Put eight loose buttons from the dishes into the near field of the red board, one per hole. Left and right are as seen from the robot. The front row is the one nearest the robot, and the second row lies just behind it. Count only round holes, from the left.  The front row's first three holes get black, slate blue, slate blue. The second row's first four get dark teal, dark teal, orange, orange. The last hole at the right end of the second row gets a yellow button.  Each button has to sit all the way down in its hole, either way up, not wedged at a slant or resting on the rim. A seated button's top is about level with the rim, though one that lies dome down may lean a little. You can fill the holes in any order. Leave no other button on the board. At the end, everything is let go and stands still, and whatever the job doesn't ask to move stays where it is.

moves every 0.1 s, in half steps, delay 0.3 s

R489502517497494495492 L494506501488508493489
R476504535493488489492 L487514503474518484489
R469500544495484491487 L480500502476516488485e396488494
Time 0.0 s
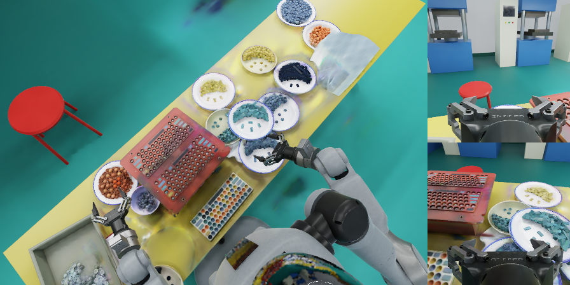C570 R540753341435560547557498582102e632707228 L393747289445524580582498557102e487738156

R470502543495484491491e570450650 L485498503482512493490e375462463
R472504539496486489488e583406660 L493508502482510493488
R480514533496484483492 L490512499481510495491
R478512536494482485487 L490512499483512496488
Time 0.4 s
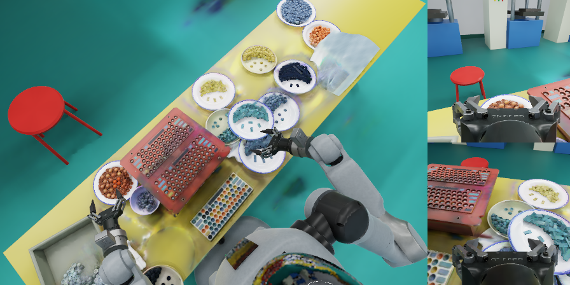C570 R534752349435566538550499586089e638706249 L392749290458542580588497548088e468734154

R474508546494482485490e513412659 L488514498481510495491
R470508555494482482484e494404667 L487514497480510493487e380394491
R471512557497480479489 L486514498478512495490
R473510558498482480484 L481516497478512498487
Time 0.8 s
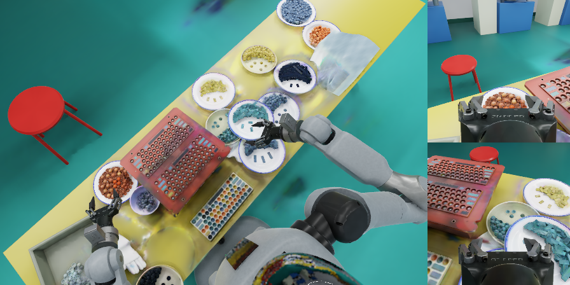C570 R529754354437572529541499591077e647691276 L391750290465552578591497542078e444720147

R472508555497482482489e444384636 L484516497478512495491e418400520
R476506550497484485487e440376616 L484514497481510495489e431406523
R486508545500488484492 L481510497483508499492
R485512540500488484489 L488512498486508498491
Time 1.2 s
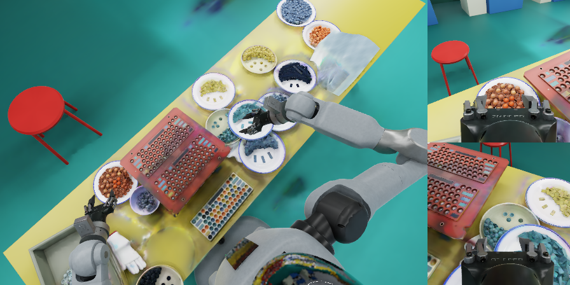C570 R522756364443580518528498596059e641673306 L390753290475565572594498534065e423701147

R481510541499486486492 L487512497486508498493
R476514550498482483485 L487512497487506497491
R473520558499482479489e368414575 L485510496488506498494
R470544561502482478486e356442570 L487512494486506498492
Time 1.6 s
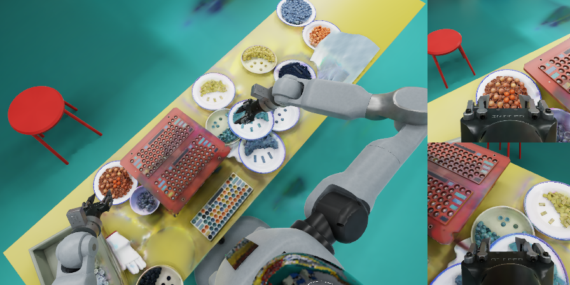C570 R517756372449585512518497598046e627651326 L388755290482573566596499527055e412685153

R477572556503480481491 L485512496486506498494e473438535
R490584534500488487494 L486512498487506500491
R496578520501494490500 L488514498486506498493
R499560507499498494500 L488514498484508497490e480438549
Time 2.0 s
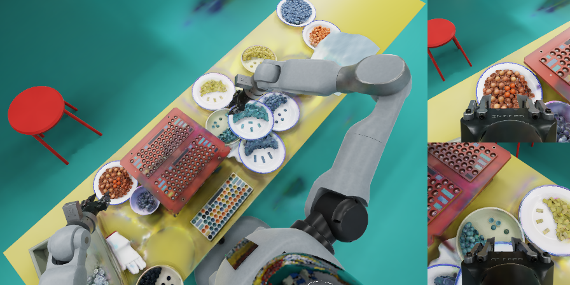C570 R510765383460592504501496600027e601638341 L386757290487580559598500522047e406672160

R498540506 L481516497484508500493
R499520504 L476522498482510500489
R499506502 L478530498477512499491e486432585
R496500502 L467542499477510502489
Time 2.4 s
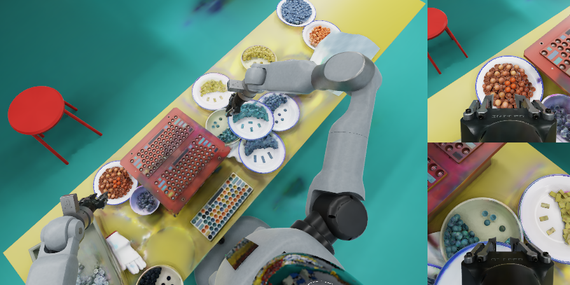C570 R510776385464593503498496600026e589641345 L385759290492585552599500517039e402662168

L462556499479510503493
L470554496486506501495
L477542496492502501500e502488548
L484522497e501484530
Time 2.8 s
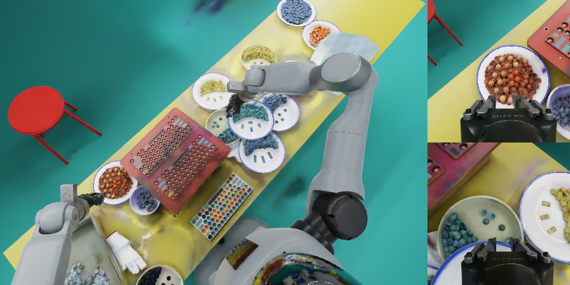C570 R510778386464593503499496600026e588642346 L381767291497592538600501506028e400653184

L490504499
L493498499
hold
hold
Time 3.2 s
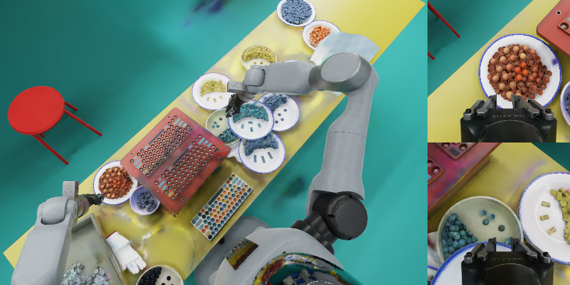C570 R510778386464593503499496600026e588642346 L379773290497594535600501505027e400652192

R490512499501498498500 L499512510
R478526498 L501526521
R471536494 L504538527
R474540497 L501538527e506500552
R486534498 L498534514e506490546
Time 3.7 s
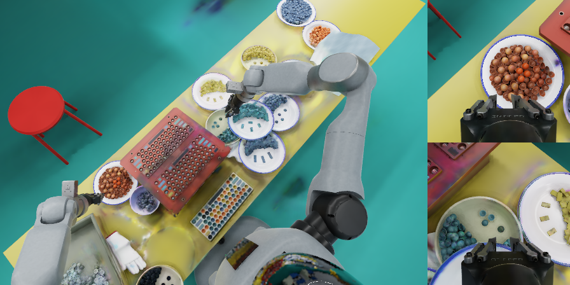C570 R508780386465593504498495600026e586643347 L378774291497594535600502505027e400652194

R496528499 L493526502
R502516501 L491514498
R501506498 L498506499
hold
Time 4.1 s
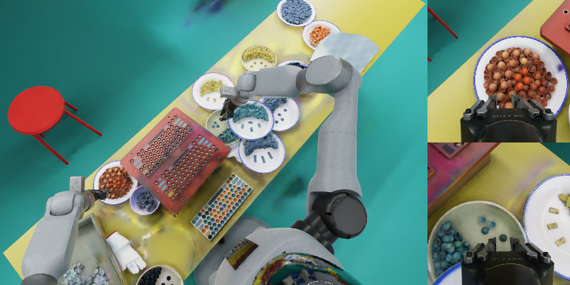C570 R504787385465593503498495600026e580647348 L380781296497594535600501505027e401653202

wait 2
R501502498 L500504500
R501504498 L500506500
R501506498 L500506500
R500500500 L500500500
R500500500
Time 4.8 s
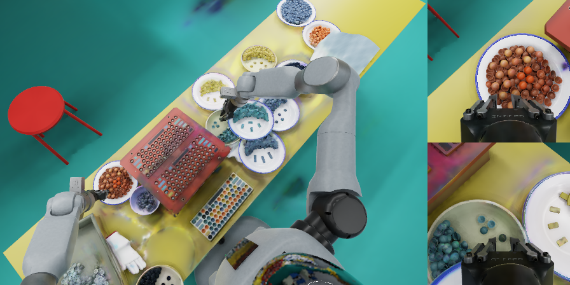C570 R503788385465593504498495600026e579648348 L379782296497594535600502505027e401654203

hold
R501498498
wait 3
L500504500
L503506500
L503508500
L500500500
hold
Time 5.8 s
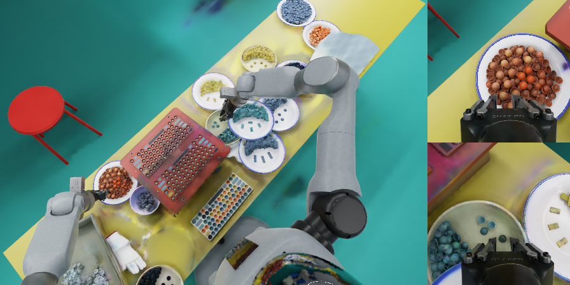C570 R503788385465593504498495600025e579648348 L379783296497594535600502505027e401654203

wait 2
R502500501500500500483 L500500500500500500481
R500500500500500500483 L500500500500500500481
R499500502502500501489 L500500500500500500487
R499500502502500501495 L500500500500500500494e502490510
R499500502500500500495 L499500502500500500494e502490510
R499500502500500500495 L499500502500500500494
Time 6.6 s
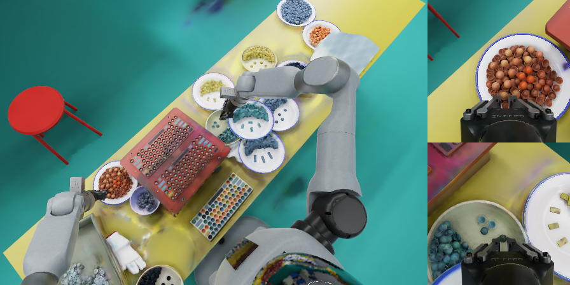C570 R503788385465593504498495600014e579648348 L379783296497594535600502505014e401654203

hold
hold
hold
R498474499
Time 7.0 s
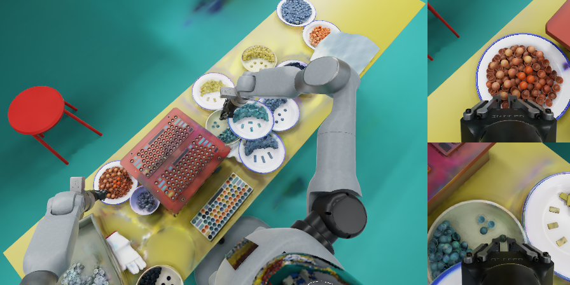C570 R503788386465593504498495600014e580648348 L379783296497594535600502505014e402653204

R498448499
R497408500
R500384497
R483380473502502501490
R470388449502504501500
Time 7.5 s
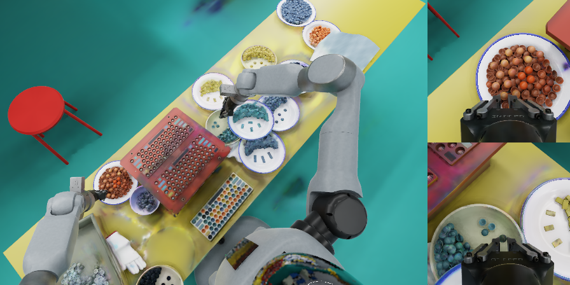C570 R503780385465594504498495600014e582644347 L379783296497594535600502505014e402653204

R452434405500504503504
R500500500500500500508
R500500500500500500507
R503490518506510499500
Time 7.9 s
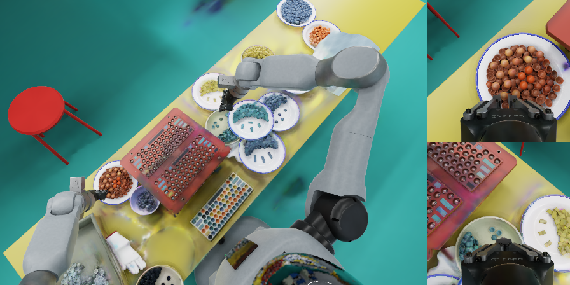C570 R499759379465594506501494600000e590633343 L379783296497594535600502505014e402653204

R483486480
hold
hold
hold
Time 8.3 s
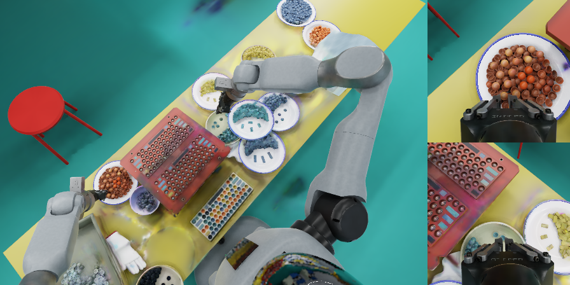C570 R498758378465593507502493600005e591632343 L379783296497594535600502505014e402653204

R521506515497498500512 L503476500
R541512529497494500512 L504450501
R553546539498496499516 L507412504
R549576535497498500510e481528513 L513390503e506424474
R537590521497498497506e470534517 L549396510e511422478
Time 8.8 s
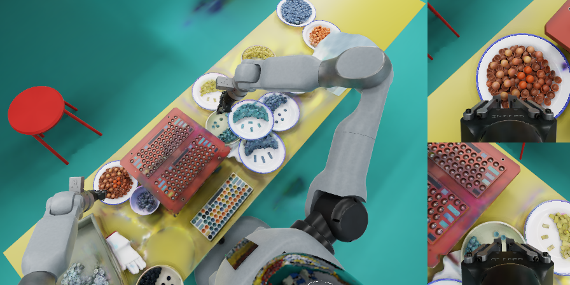C570 R500758379464593506500494600012e591633343 L379780296497594534600502505014e402650203

R522586511 L586416509500502503490
R505562504 L626462508
R503544503 L639490514500502503490
R499520504 L647506511e513472534
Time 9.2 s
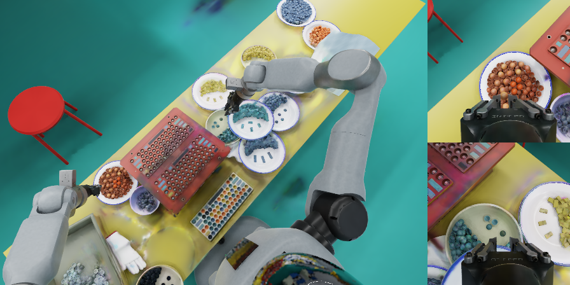C570 R508774384464593503498495600024e589639345 L386758297495594535600503507014e403637200

R499506502 L650502513e517466551
R496498502 L637502510499502502490
R494498501 L636504509499502502490
R494498501 L643502513500504503490
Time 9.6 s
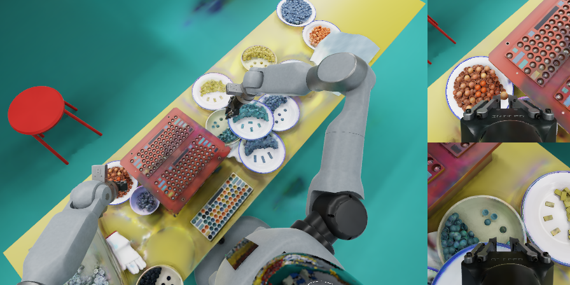C570 R509780385465594503498496600024e586642346 L410757300493593535600504508014e405633202

R497500500 L642502511e533482582
L636502509499502502490e537486583
L620500509
L604508509
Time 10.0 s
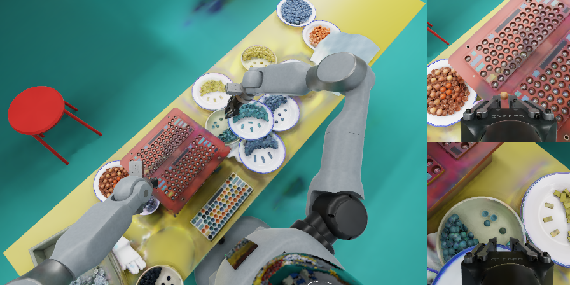C570 R508780385465594503498496600024e586642346 L436757303491593535599506509014e409630214

L586514506
L557516503
L541514503502502501490e502536525
L520508501e495532509
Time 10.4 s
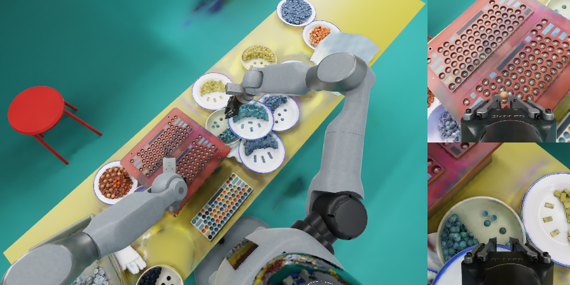C570 R508780385465594503498496600024e586642346 L459758305490593534599507508014e415630229

L514504499
hold
hold
hold
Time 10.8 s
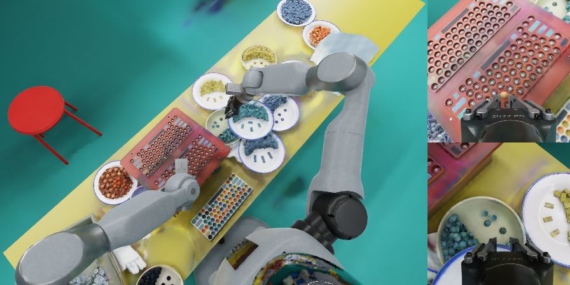C570 R508780385465594503498495600024e585643347 L466761306490593535599508508014e417635234

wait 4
R487512500 L500510500
R474524499 L500524500
R477530499 L498520499
R486532501 L500508500e493522496
R496526502 Le489522494
R498520499
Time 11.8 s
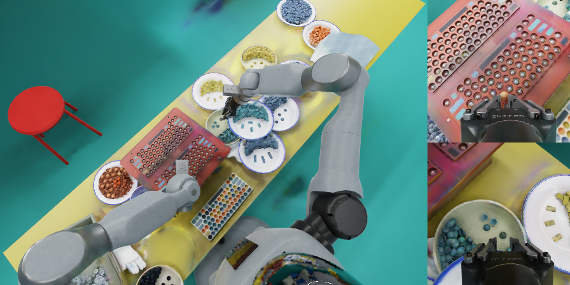C570 R504784385464593503497496600024e582645348 L466764305490593535599508507014e416637235

R500510500
hold
hold
hold
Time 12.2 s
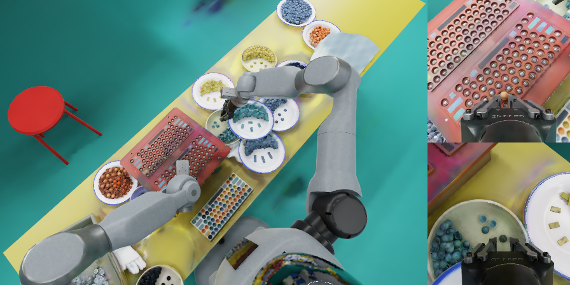C570 R504788385465594503498495600024e579647348 L466764306490593535599508507014e415639234

hold
R500500500499502502484 L500498500500500500514
R500500500499502502484 L500500500500500500506
R503502500500500500489
R503502500500500500495
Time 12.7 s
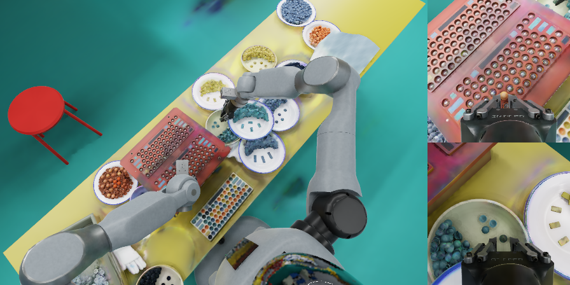C570 R504788385465593503498496600022e579648348 L466764306490593535599508508015e415639234

R503502500500500500495 L492500501
R502500501500500500495 L485500503497498500500
L486500501
L492498504e491514490
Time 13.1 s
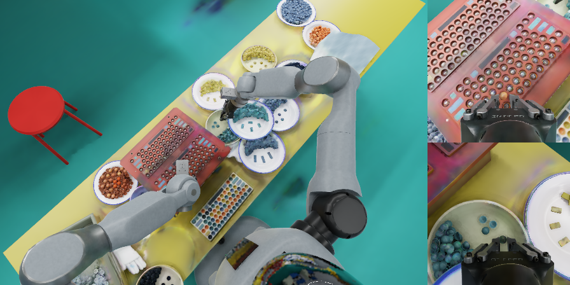C570 R503788385464593503498496600014e579648348 L466764306490593535599508507020e415640234

L503500500e492518494
L511502499
L510500498
L507500498
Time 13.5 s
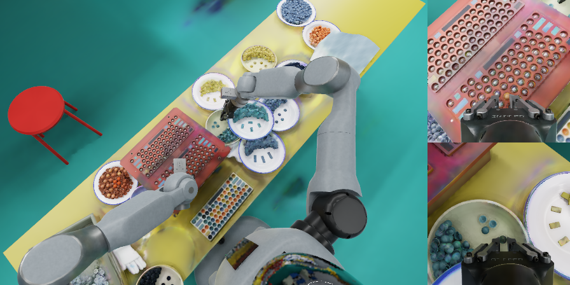C570 R504788385464593503498496600014e579648348 L464764306490594534599508508020e414640233

L495500496
L488500495
L491502495
L500504497
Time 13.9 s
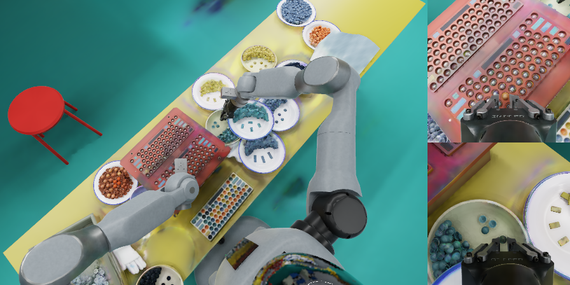C570 R504788385464593503498496600014e579648348 L465764306490594534599508508020e414641233

L504506498
L503508497
L503506497e495512496
Le495510496
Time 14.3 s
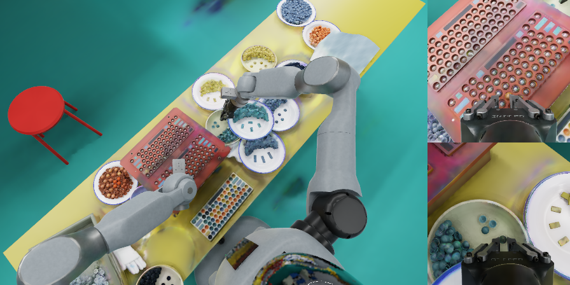C570 R504788385464593503498496600014e579648348 L463764306489593534599508509020e413642232

hold
hold
hold
L500502500
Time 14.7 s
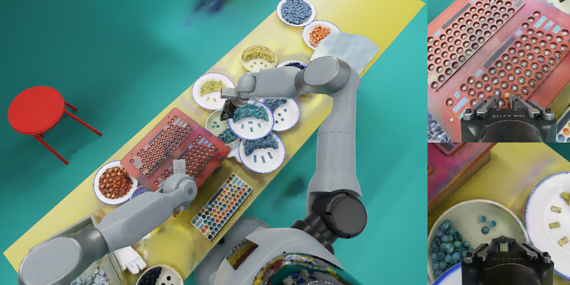C570 R504788385464593503498496600014e579647348 L464764305490594534599508508020e413643232

L500504500
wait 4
R501474498 L494480498
R501448498 L488456498
R497410497 L449454496
R497386495 L413466492501502498500
R481380473502502501490 L382486485
R470390449502504501490 L374494489503500497500
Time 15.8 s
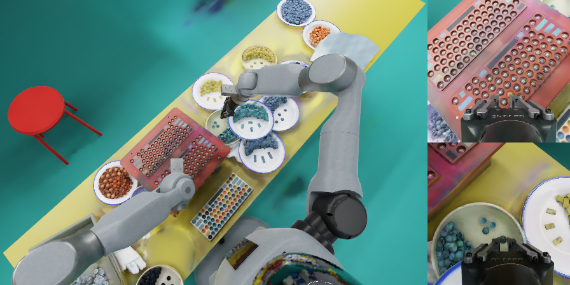C570 R504778385465594503498496600014e584642347 L460759305490594534599508507020e411640226

R449436405500504503490 L370500488
R437476385502506501490 L367498488e492474444
R435500363498504499490 L368498489500498497500e499468457
R432500363500502500490e446474505 L361496489
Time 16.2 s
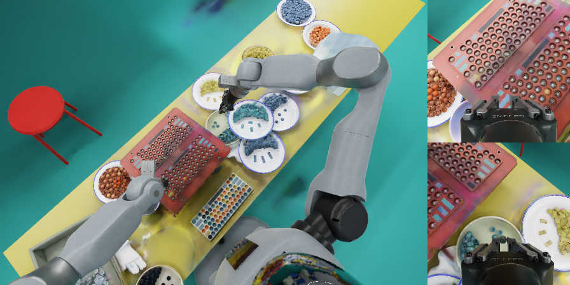C570 R498757377464593507502493600014e590632343 L435757302493594535600506506020e405637210

R434504364500502500490e427468504 L360498487
R438504368503502497490 L364496488501498498500
R438504368501504498490 L364498488501498498505e504484493
R438504365501502498490 L362500487501498498505e507482511
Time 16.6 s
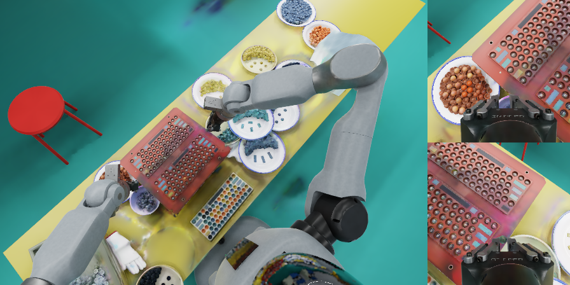C570 R486757355464593509508493599014e585629343 L413757299494594534600504505020e404634202

R438504365501502498490e381482492 L380524491
R437504367501502498490e369484485 L396550494
R442504376501502498490 L438568493
R444504380501502498490 L460566495e501528543
